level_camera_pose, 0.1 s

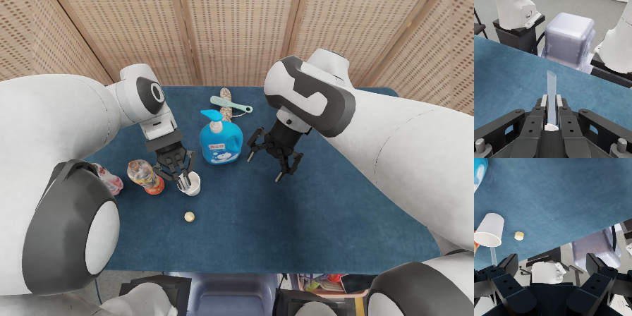R 78 669 237, -39 76 -51, 79 -1 -61, 85. L -149 713 210, 32 61 -72, -91 -2 -42, 9. Camera 881, 1 93 37, 100 -1 0
R519667309461576449579499439085 L463678302532561428409498458009

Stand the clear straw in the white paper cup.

L465681303535562430410500456004
